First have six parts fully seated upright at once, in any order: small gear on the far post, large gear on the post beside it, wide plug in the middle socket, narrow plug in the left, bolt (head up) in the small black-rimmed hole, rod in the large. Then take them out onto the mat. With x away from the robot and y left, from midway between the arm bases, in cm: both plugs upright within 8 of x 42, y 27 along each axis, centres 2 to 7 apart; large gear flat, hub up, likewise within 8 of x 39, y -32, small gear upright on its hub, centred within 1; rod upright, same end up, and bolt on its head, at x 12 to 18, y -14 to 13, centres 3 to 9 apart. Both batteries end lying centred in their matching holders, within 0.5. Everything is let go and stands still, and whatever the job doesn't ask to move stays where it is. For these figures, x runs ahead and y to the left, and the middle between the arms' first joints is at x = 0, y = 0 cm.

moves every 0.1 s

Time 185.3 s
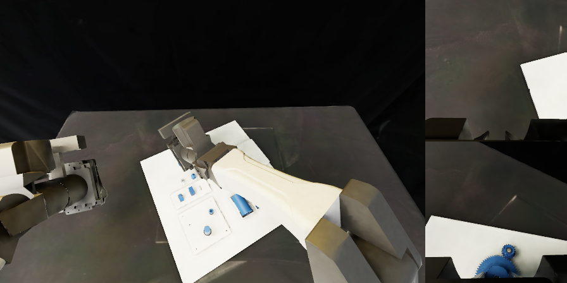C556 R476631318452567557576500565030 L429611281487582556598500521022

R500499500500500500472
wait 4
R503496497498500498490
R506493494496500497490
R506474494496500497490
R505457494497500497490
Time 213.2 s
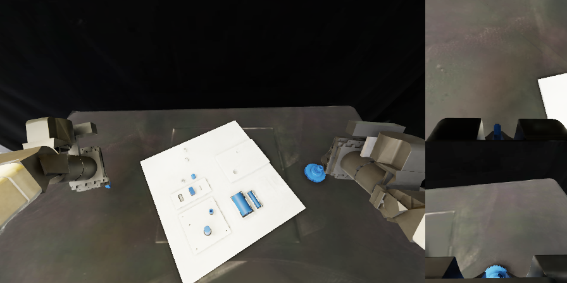C556 R583615308509556582599500489026 L423623294488589544596500526008

L498520510505503501493
L500524504502502501493
L501521501
L500516501
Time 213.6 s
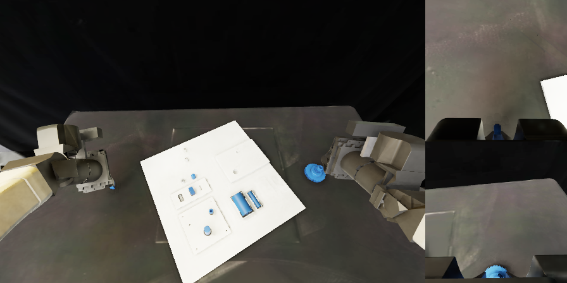C556 R583615308509556582599500489026 L423629295489589544597500525008

L499511502
L499511503
L500511502
L500512500501500501493
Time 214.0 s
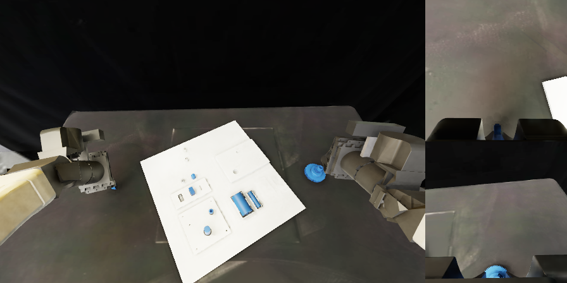C556 R583615308509556582599500489026 L423631295489589545597500525008

L501511499
L501509499
L500507500
L500506500
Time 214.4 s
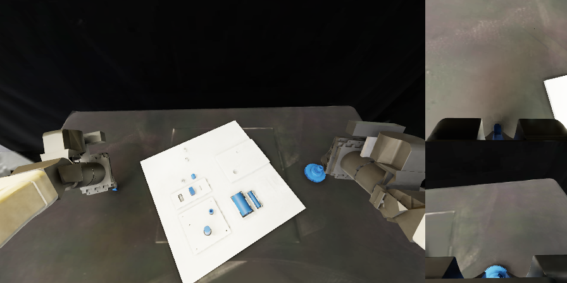C556 R583615308509556582599500489026 L423632295489589545597500525008

L500505500
L500505500
L500505500
L500504499
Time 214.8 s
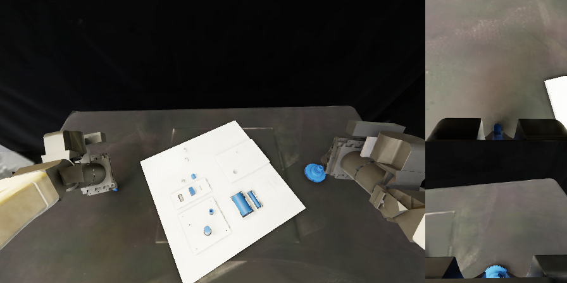C556 R583615308509556582599500489026 L423633295489588545597500525008

L500502500
hold
hold
hold
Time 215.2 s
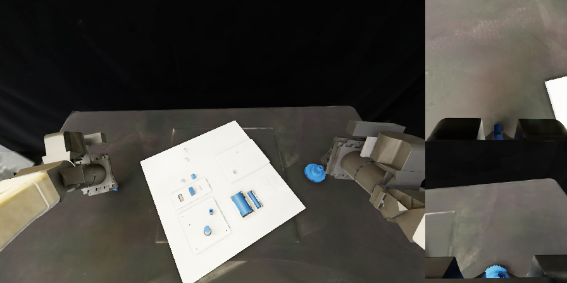C556 R583615308509556582599500489026 L423633295488588546597500525008

L500500499499500500514
L501499499499500500513
L501499499499500500517
hold
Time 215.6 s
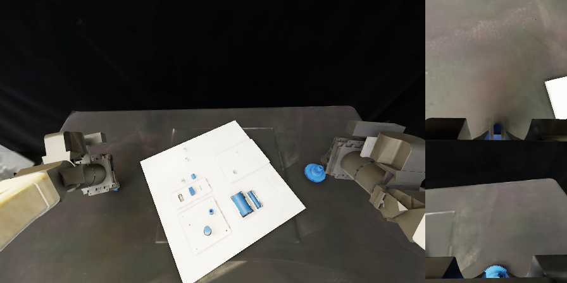C556 R583615308509556582599500489026 L423633295488588546597500525023

hold
hold
hold
hold
L500497498499500500500
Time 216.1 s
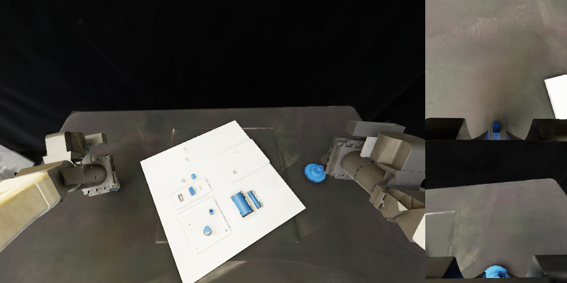C556 R583615308509556582599500489026 L424634294489589545597500524023

L500495496498500500500
L500485496
L500474497499500500500
L499465503501499500527
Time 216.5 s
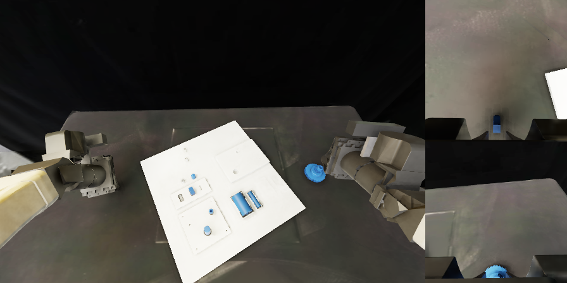C556 R583615308509556582599500489026 L424632292490591541597500524029

L498459506504499501527
L502465506506497501515
L506472504506494501500
L524479498505490501500
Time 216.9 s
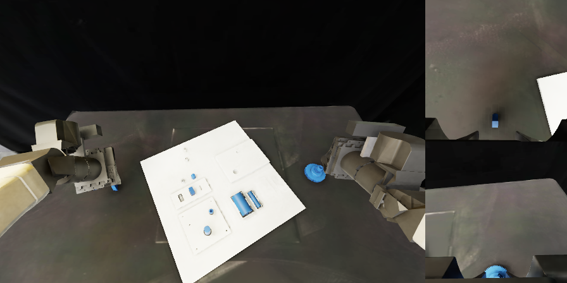C556 R583615308509556582599500489026 L425625294488590542596501527050

L539483494505487501500
L560483488506484501500
L572486481506482500500
L576488478505481500500
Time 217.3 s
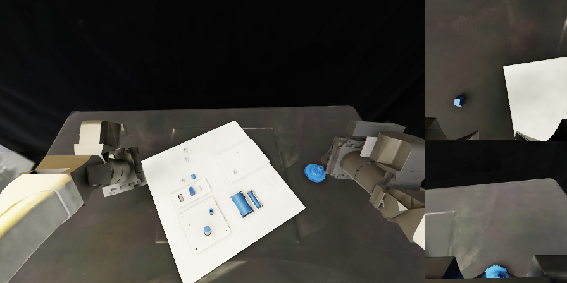C556 R583615308509556582599500489026 L447622291483588544594502534050

L575490477505480500500
L572491479505480500500
L571489480506481501500
L562487488506485500500
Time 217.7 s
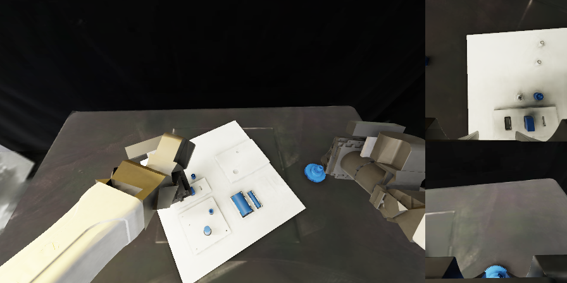C556 R583615308509556582599500489026 L475620284478587544591502541050

L555490495506488500500
L533494499504492499500
L516496502502495500500
L503496503502496500500
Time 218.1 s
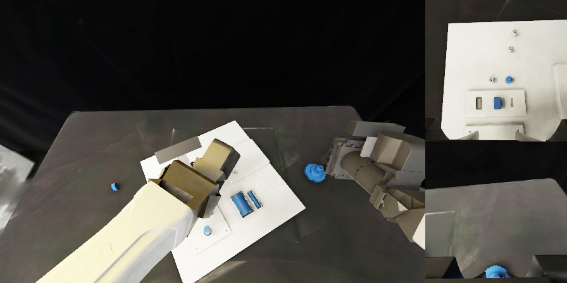C556 R583615308509556582599500489026 L488619282476586546589501545050

L500495505502497500500
L499496505502497499500
L499496505502498499500
L500496505
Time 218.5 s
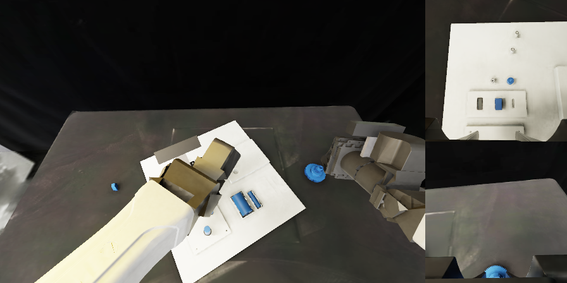C556 R583615308509556582599500489026 L487619282475585546589501546050

L500496505
L501496504
L501497504
L501498502
hold
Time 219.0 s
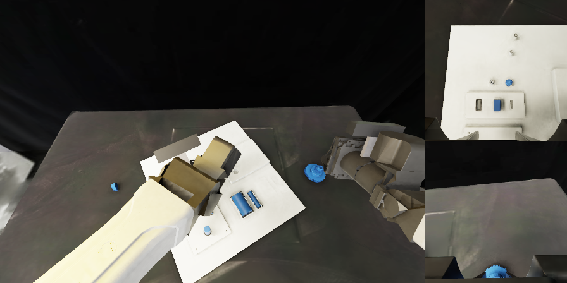C556 R583615308509556582599500489026 L488618283475585547588500547050

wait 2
L501502506501501499500
L502504510502501498500
L498514519503501498500
L494524525502502499500
L491530522
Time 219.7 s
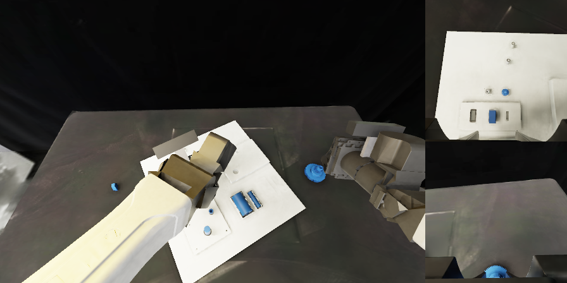C556 R583615308509556582599500489026 L486621289475583549588497548050

L490532514498502501500
L494527504497502500500
L499521500
L501518497498502499500
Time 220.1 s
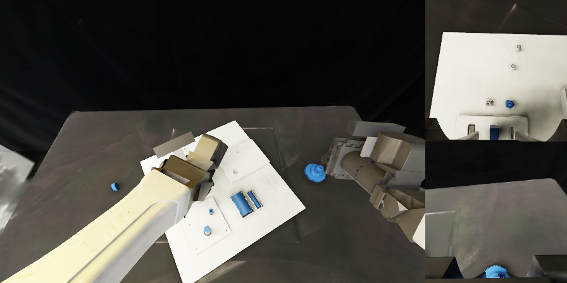C556 R583615308509556582599500489026 L484627292474583549587499549050

L501519495498502499500
L500518494497502500500
L499516493496502500500
L499512494497502500500
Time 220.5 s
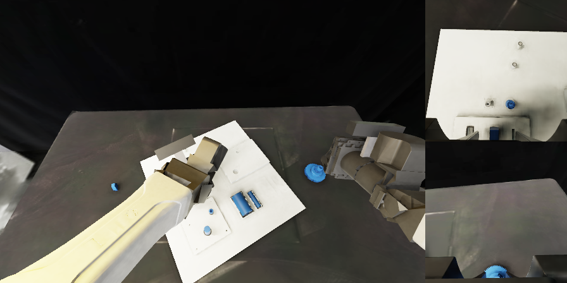C556 R583615308509556582599500489026 L484629292474583549587499549050

L500510494497502500500
L499510494497502500500
L499510493497502500500
L499510494497502500500
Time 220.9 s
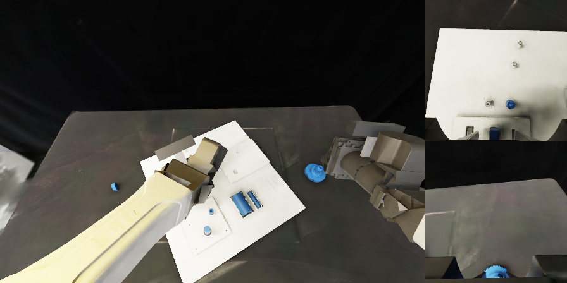C556 R583615308509556582599500489026 L484630291474584548588499548050

L499508494497502500500
L500505497
L500502499
hold
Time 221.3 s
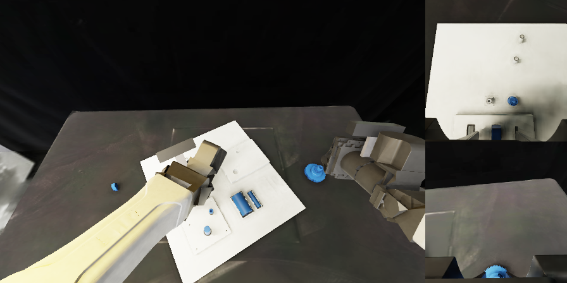C556 R583615308509556582599500489026 L484632290475585547588500547050

hold
L499500500500500500460
L500500500500499500460
L500500500500500500464
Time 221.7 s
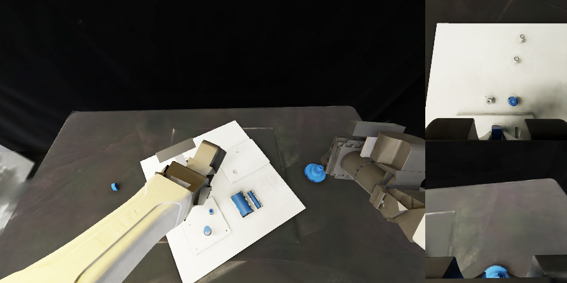C556 R583615308509556582599500489026 L484632290475585547588500547013

L500500500500500500486
L500500500500500500491
L500500500500500500491
L500500500500500500491
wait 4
L499496497499500501491
L497492494497499501491
L498481495498500501491
L499470497498501501491
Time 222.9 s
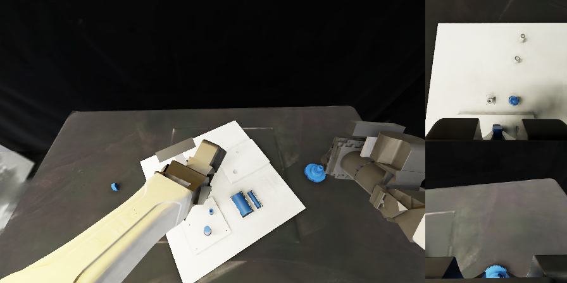C556 R583615308509556582599500489026 L484631290475585546588501547010

L496469502500506500491
L492472507502510499491
L470478510503517499491
L451480513504523500491
